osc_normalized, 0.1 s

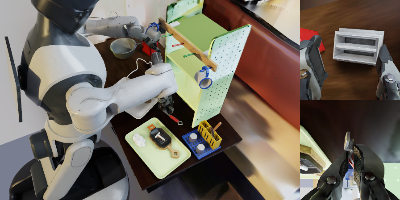R 417 -93 45, 3 -34 -94, 99 10 0, 6. L 577 312 172, 65 -1 -76, -21 -96 -17, 65. Camera -40 -735 1077, 31 57 -76, 88 -47 0

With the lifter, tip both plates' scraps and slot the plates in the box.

[0.000, 0.000, 0.000, 0.000, 0.000, 0.000, 1.00, -0.001, -0.015, -0.002, 0.005, -0.003, -0.007, -0.10]
